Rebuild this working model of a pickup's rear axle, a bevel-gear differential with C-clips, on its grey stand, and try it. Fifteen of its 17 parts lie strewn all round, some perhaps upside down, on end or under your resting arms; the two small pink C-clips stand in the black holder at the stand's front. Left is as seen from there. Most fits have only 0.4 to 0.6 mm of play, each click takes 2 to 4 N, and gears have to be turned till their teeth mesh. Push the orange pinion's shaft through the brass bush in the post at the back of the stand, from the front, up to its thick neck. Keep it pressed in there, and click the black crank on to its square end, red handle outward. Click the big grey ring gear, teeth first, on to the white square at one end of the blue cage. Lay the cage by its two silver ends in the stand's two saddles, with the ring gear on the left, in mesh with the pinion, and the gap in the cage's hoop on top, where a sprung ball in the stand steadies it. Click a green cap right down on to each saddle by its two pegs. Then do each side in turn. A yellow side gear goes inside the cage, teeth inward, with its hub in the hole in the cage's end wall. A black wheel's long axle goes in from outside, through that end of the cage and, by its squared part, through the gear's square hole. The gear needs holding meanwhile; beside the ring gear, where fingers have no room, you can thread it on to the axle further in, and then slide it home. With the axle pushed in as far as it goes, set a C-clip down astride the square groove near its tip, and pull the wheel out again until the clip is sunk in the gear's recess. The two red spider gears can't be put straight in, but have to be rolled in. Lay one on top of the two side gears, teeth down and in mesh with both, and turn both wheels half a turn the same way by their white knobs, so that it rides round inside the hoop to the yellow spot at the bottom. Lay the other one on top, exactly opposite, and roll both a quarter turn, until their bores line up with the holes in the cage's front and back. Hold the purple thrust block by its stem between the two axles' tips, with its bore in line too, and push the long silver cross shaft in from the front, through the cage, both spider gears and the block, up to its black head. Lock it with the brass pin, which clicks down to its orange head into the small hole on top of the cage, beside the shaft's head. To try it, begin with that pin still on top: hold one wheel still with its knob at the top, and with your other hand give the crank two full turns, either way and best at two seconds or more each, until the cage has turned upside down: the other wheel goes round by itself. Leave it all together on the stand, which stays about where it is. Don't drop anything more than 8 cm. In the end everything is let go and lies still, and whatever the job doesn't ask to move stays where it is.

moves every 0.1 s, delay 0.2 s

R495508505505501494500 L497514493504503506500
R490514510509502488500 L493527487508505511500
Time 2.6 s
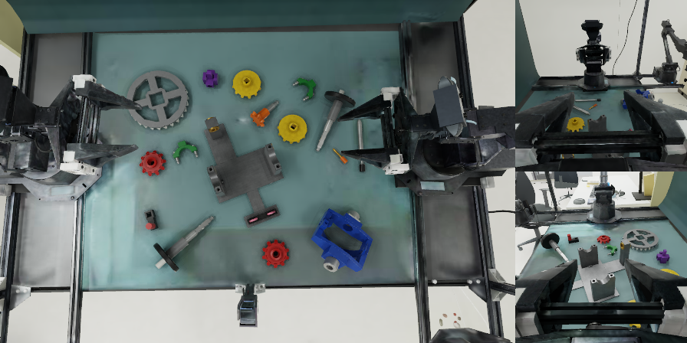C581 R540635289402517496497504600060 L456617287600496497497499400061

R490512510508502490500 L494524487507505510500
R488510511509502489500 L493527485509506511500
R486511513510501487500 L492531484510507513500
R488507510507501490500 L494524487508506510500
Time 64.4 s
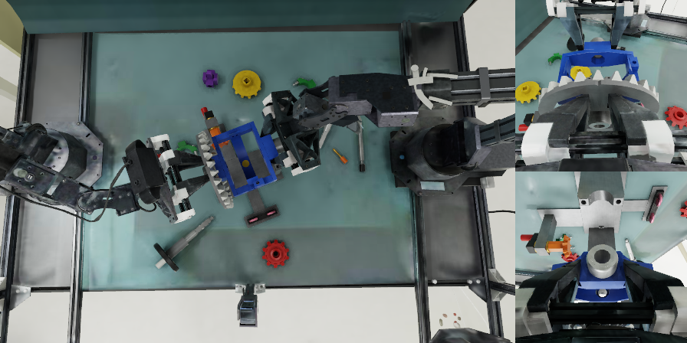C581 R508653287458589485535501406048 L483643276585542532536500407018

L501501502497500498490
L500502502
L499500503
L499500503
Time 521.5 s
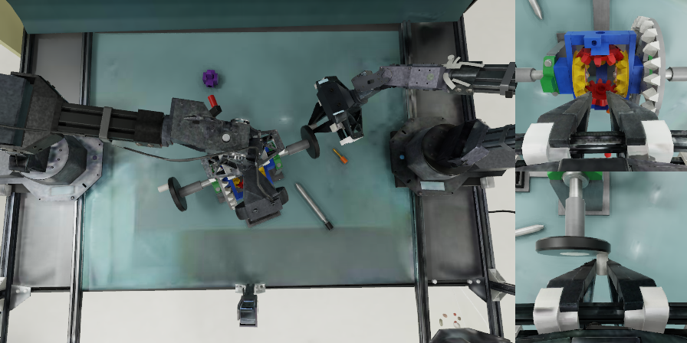C581 R535678305445580478462500593012 L496662282501600504407502463018

R500500500
R499500500
R498500499
R498500499
R498500499
R498500499
R498499499
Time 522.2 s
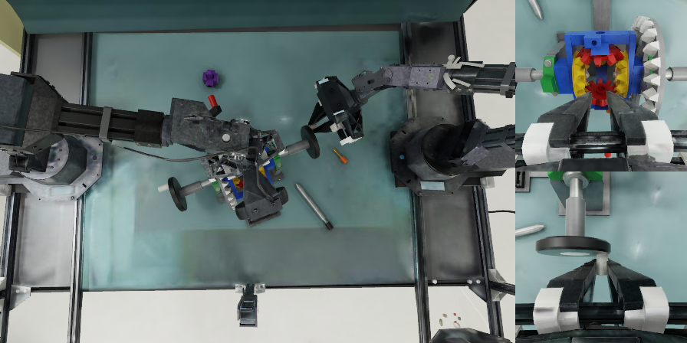C581 R535678305445580478462500593012 L496662282501600504407502463018

R498500499
hold
R499500499500499501515
R499499500500500501515
R498499500500500500509
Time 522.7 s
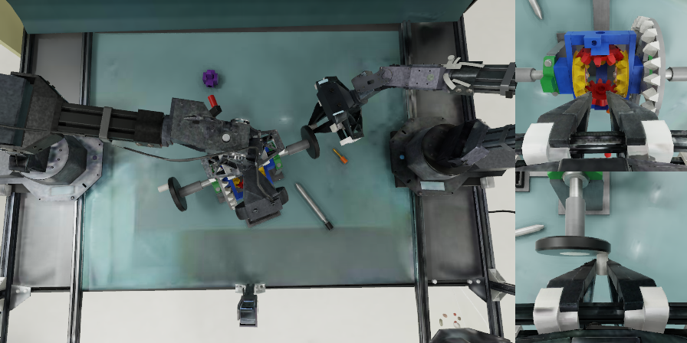C581 R535679305445580478462500593017 L496662282501600504407502463018

hold
hold
hold
hold
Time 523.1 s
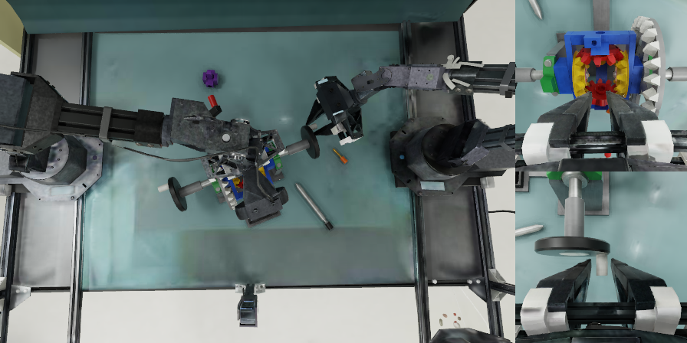C581 R535679305445581478462500593026 L496662282501600504407502463018

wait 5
R512486503 L500484501500499500500
R523472506501498500500 L500470503500497500500
R529474503504494500500 L499473509500489499500
R530484498507490499500 L497482516499482497500
R530497488510485498500 L496491520499479498500
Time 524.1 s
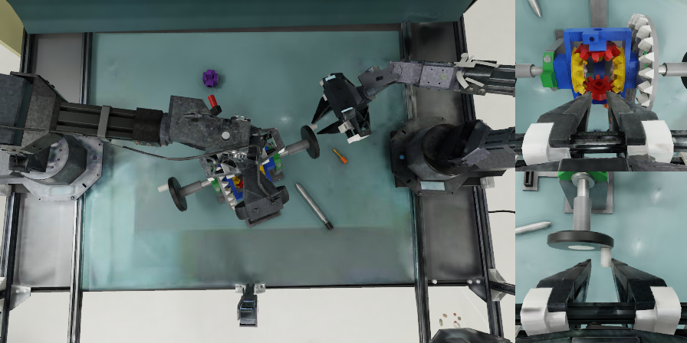C581 R540672306446581477459498591026 L495657282499600504409501459018

R532507481511483496500 L495495522500480498500
R531511478511481496500 L495497521500480499500
R529511476511480496500 L495497520500480499500
R527512477512480496500 L494497522500479499500
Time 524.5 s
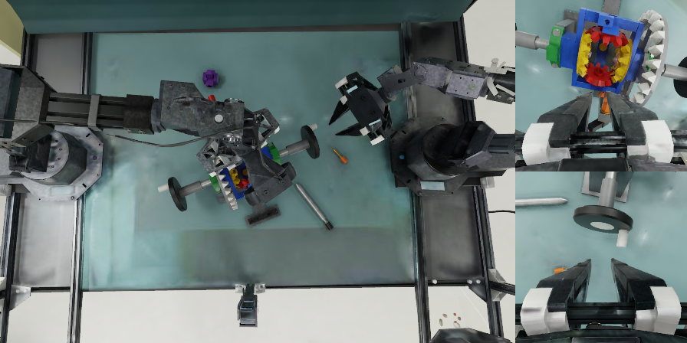C581 R550671301452585478442488581026 L493655288500600503422502438018

R526512477512480496500 L493498522500478499500
R525513476512480495500 L493498523500478499500
R523513476511481495500 L494498522500478499500
R520512476511480495500 L494498522500478499500
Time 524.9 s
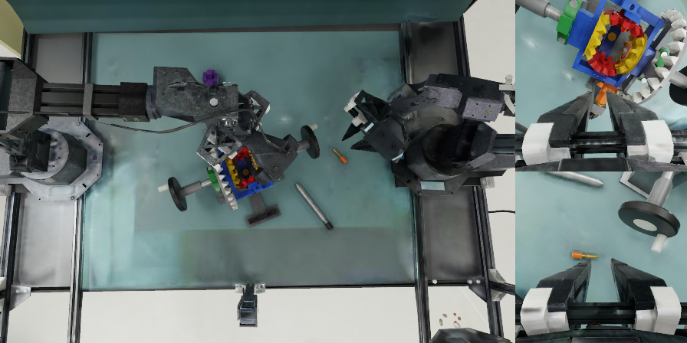C581 R559674292462590481422480559026 L491655295499600503443502418018

R518513476512481495500 L493498522500479499500
R514513476512480495500 L493498523500479499500
R512513475512480496500 L494498522500479499500
R509513476512480496500 L494499521500478499500
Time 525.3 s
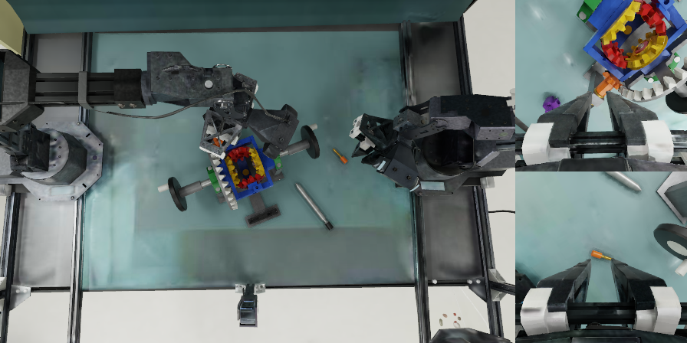C581 R564677283470594485410477536026 L488655301499600503466502406018

R507513476513480495500 L493499521500478499500
R502512475513480495500 L493499522500478499500
R498510474513480496500 L493499522500479499500
R493509473512480497500 L493499522500479499500
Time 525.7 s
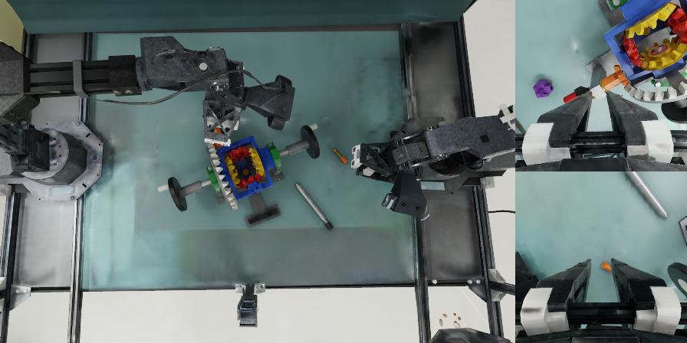C581 R566680275477597492403478513026 L486655306498600502489502401018

R491509473512480497500 L493499523500478499500
R488508472512480497500 L493499522500478499500
R486507472512480497500 L494499522501479499500
R485508471512480497500 L493499522501479500500
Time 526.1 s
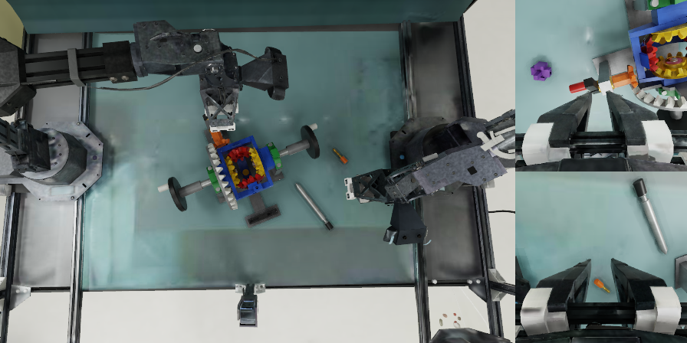C581 R563683266483598501403483486026 L484655312498600502515502401018

R483508471512481497500 L493499522500479500500
R482508471513480497500 L492499523500478500500
R481507471513480497500 L493499523500478499500
R480507470512480497500 L492499522501479499500
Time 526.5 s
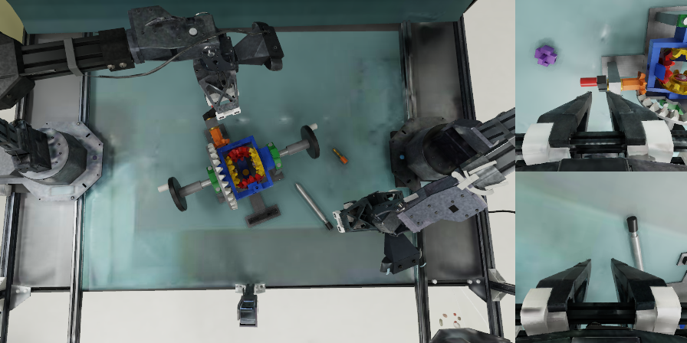C581 R558686255486598511408491462026 L482654318498600501540502408018

R479507470512480497500 L492499522501479500500
R486504481508486498500 L493499523500478499505
R494501492503493500500 L492499523500478500505
R497498499 L492501523500478500500
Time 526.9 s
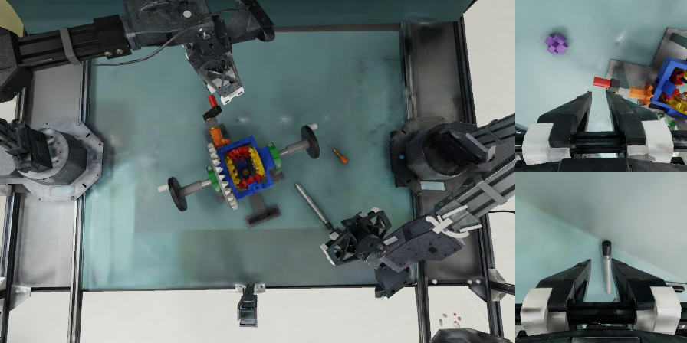C581 R551688245486597521419501442026 L479654325498600500565502424021

R499499501 L493501523501479500500
R499499502 L493504523501479500500
R499499502 L493507523501479499500
R499499502 L493513523500478500500
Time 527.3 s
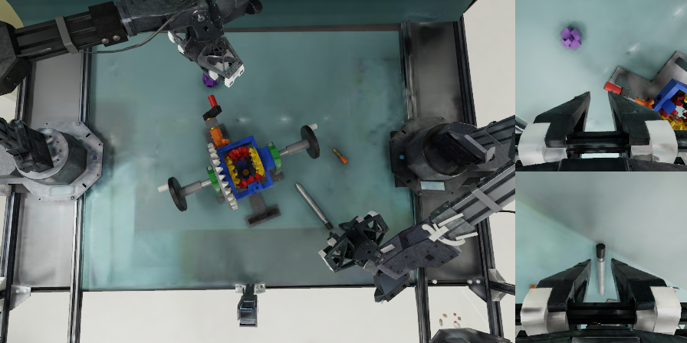C581 R551688245485597521419501441026 L477655331498600500582501443022

L492516523500478500500
L492521522500479501500
L492525521499480502500
L492530521499481502500
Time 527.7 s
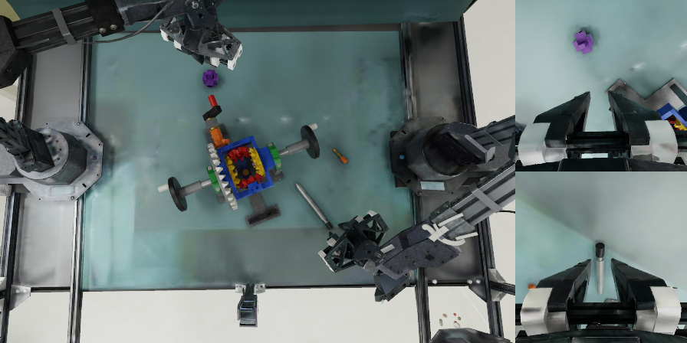C581 R551688245485597521420501440026 L475657337500600500593500463022

L493533520500482501500
L494526515500488501500
L495524510500492502500
L496524508500495502500
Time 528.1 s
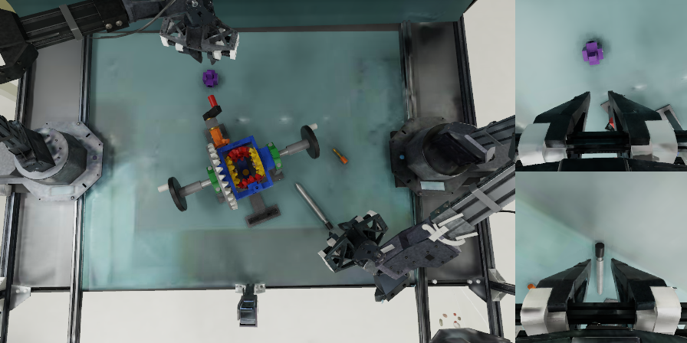C581 R551688245485597521420501440026 L473665342500600499599500483022

L496525507499495502500
L496523509500495502500
L496520508500496501500
L496517506500497501500
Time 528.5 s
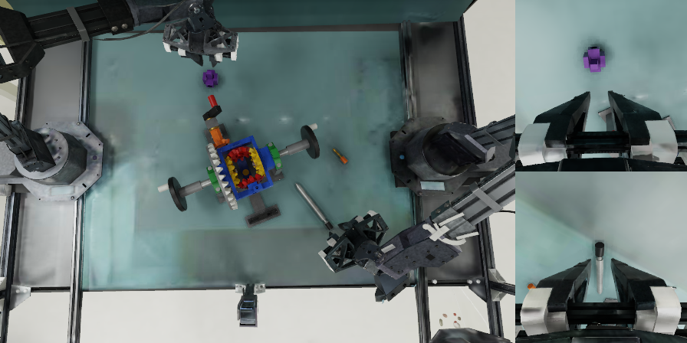C581 R551688245485597521420500440026 L473672343500600499599500488022

L496515506500497502500
L496516507500497502500
L496516506500497502500
L496515507500497502500
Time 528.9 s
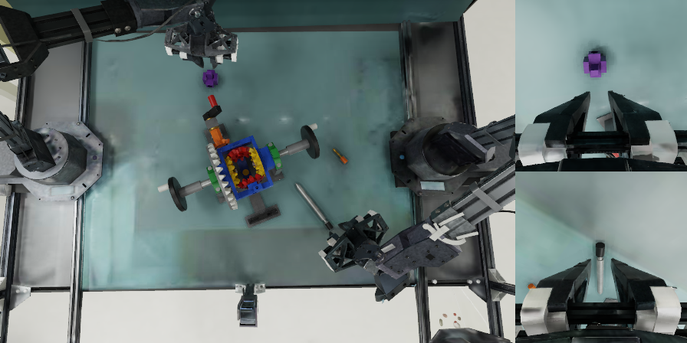C581 R551688245485597521420501440026 L473675343500600499600500490022

L496511506
L496509505
L496508505
L496507505
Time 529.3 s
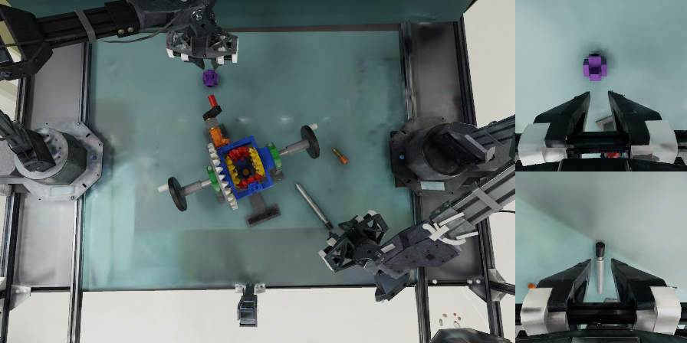C581 R551688245485597521420501440026 L473676344500600499600500492022

L496507505
L495508505
L497505504
L498503502
L499502501
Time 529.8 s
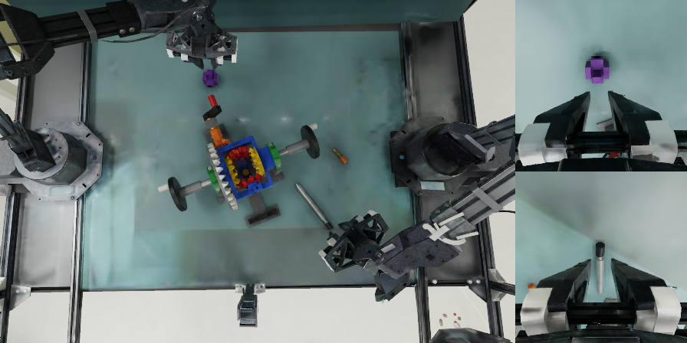C581 R551688245485597521420501440026 L472678345499600499600501493022

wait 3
R500503500 L500503500
R499506501 L500505500
R499506501 L500507500
R499508502 L500507500
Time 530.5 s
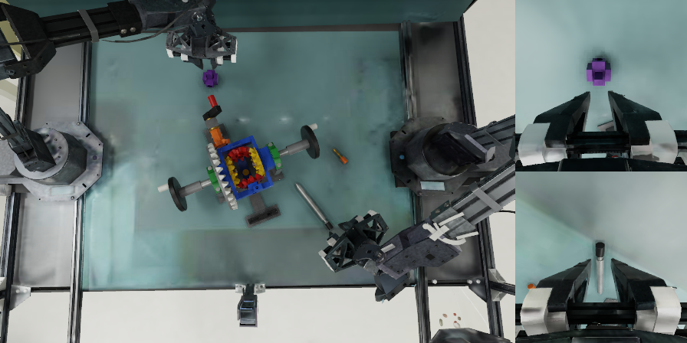C581 R551688245484597521420500440026 L472679345499600499600501493022

R499511503 L500508500
R499511503 L500506501
R499511503 L500507501
R499512503 L499508500
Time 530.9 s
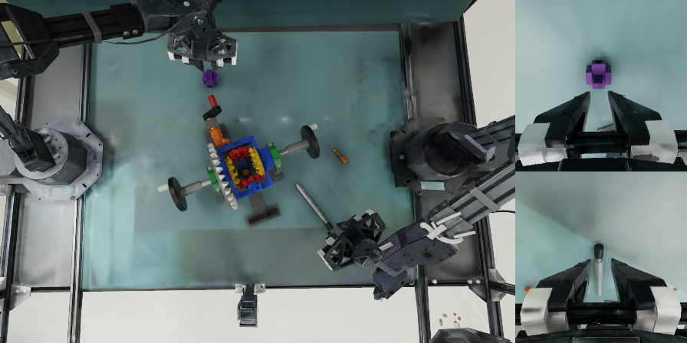C581 R550690246484597520420499440026 L472682345499600499600501493022

R499511504 L500507500499501500500
R499511504 L500507500
R499511503 L500508500
R500511503502501499500 L500507500
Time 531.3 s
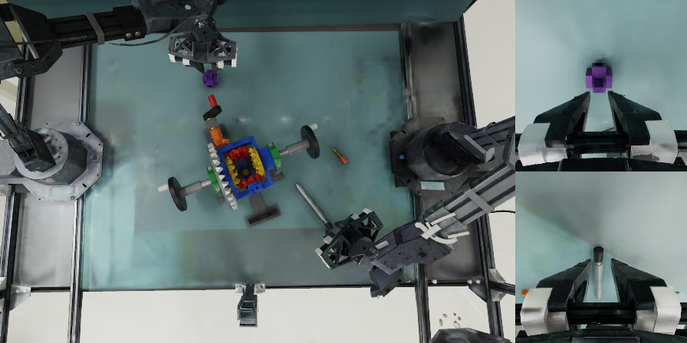C581 R549693246484597520420499440026 L472684345498600499600502493022

R500511503 L500508500
R500512504 L500507499
R499510503 L500507500
R499510503 L500507499
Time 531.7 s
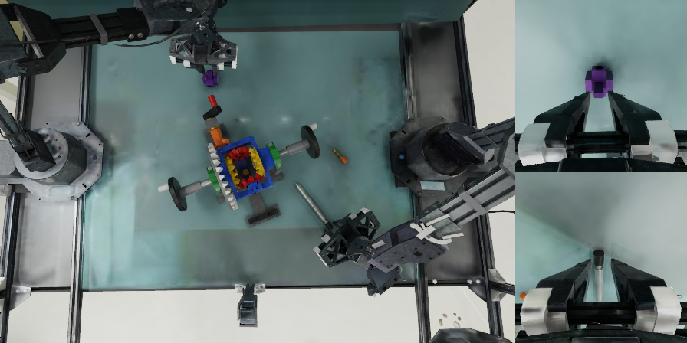C581 R549695247484596521420500440026 L471687345498600498600501493022

R499511503 L500507500
R500511503 L500507500
R500509503 L500505500
R501506502 L500502500
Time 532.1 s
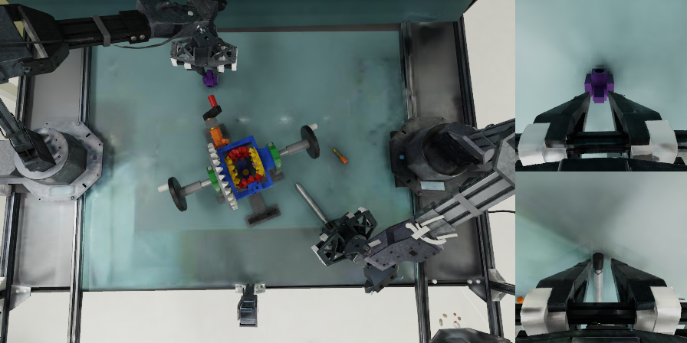C581 R548697247484596521420500440026 L471689345498600498600501493022

R501504502
R501504502
R501504502
R501504502
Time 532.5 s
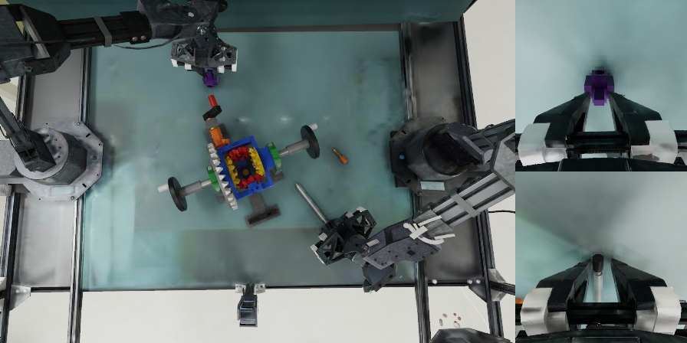C581 R548698248484596521420500440026 L471690345499600498600501493022

R501503501
R501502501
hold
hold
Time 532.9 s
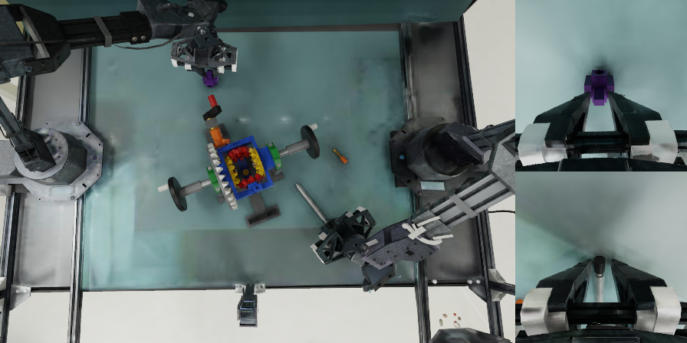C581 R549699248485596522420501440026 L471690345499600498600501492022

hold
R500500500500500500481 L500500500500501500483
R500500500500499500481 L500500500500501500483
R500500501501500500490 L500500500500500500492
R500500499500500500494 L500500500500500500495
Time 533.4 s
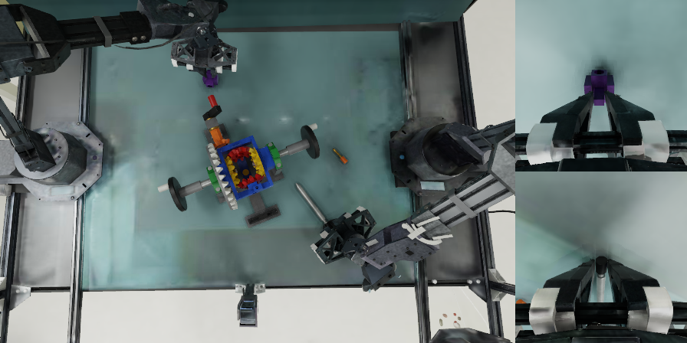C581 R549699248485596522420501440013 L471690345499600498600501492011

R500500499500500500494 L500500500500500500495
R500500500500500500494 L500500500500500500495
hold
hold
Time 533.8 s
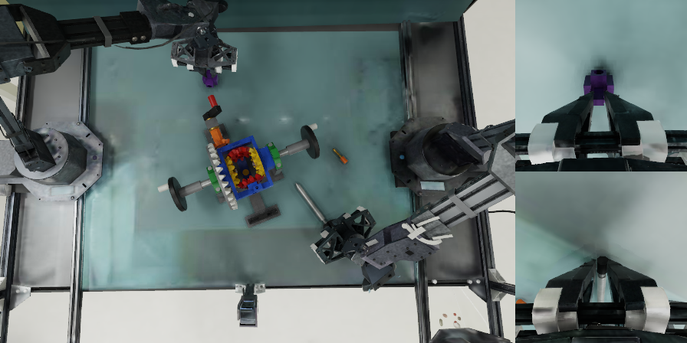C581 R548699248485596522420501440013 L471690345499600498600501492011

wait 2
R498481498 L500481499
R496463497500501501490 L501461499
R484446489497503504490 L504441498
R473440483494505506490 L507430498502499497490
R466440479493507507490 L510428491502498497490
R462441479492509507490 L511430486501497497490
